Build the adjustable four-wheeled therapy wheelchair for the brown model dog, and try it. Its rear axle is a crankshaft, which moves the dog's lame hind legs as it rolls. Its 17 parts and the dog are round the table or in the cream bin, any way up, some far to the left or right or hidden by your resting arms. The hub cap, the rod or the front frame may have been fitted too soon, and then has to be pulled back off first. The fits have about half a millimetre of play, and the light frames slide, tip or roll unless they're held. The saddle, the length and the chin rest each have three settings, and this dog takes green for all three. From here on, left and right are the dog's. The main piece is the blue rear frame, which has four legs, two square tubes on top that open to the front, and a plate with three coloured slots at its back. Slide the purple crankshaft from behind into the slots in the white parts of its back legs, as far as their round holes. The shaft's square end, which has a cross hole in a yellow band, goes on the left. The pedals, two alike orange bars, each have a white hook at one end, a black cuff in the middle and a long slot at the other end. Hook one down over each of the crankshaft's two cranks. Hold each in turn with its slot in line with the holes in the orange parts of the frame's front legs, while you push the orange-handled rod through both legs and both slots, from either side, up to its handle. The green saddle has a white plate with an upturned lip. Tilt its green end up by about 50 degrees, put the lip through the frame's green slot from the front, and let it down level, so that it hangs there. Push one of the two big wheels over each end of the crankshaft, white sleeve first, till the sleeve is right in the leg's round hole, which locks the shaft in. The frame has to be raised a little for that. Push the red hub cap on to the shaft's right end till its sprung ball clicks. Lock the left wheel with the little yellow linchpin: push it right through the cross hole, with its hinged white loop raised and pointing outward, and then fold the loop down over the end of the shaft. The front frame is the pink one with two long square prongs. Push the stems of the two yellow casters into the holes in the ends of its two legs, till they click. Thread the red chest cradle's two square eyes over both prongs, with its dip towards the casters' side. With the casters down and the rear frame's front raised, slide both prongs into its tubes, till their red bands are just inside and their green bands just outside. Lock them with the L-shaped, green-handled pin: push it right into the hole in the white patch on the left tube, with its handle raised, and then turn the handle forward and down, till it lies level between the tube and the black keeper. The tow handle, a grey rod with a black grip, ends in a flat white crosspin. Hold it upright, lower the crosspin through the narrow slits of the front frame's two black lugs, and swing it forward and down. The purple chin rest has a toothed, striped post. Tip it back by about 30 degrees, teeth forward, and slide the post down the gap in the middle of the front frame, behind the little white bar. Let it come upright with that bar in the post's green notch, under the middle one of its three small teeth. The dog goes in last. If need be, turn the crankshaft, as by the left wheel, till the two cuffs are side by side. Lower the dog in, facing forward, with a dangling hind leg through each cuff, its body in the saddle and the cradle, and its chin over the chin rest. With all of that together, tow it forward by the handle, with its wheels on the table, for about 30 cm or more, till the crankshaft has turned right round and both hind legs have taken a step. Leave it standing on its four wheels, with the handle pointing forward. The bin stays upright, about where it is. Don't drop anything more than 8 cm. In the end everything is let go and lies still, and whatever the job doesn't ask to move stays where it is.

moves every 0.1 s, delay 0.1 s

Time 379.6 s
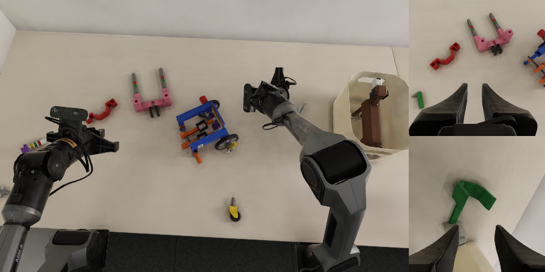C568 R565701364545577545492453588041 L433671321512578561599497485017

R490501494489464477500
R489502494489464477500
R488503493489464477500
R487503492489464477500
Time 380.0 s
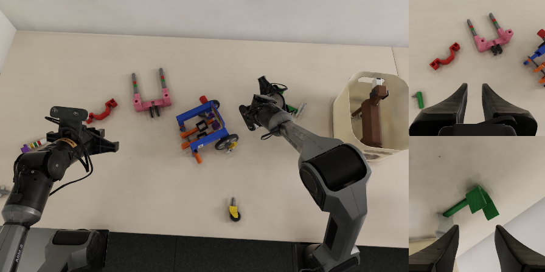C568 R561702363544573553448473581041 L433671321512578561599497485017

R487503492490466478500
R488503492491468479500
R493505497493477484500
R497506502496484489500
